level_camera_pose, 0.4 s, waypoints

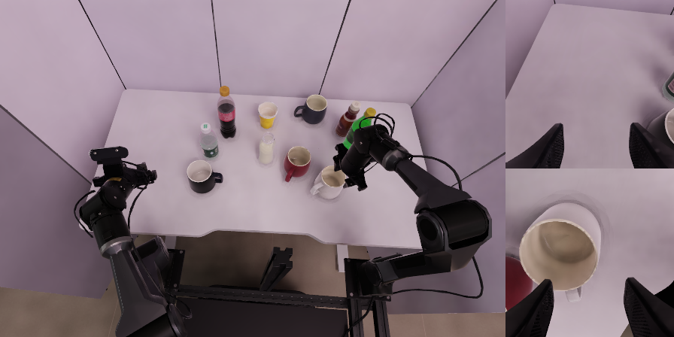R 289 773 375, 0 100 2, 32 2 -95, 51. L -303 684 351, -11 67 74, 99 1 14, 49. Camera 925, 2 89 46, 100 -2 0
R572693344500600502532502405051 L424671338489567574599501514049

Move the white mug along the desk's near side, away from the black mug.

R574704342503600492531492405050 L424671338489567574599501514050
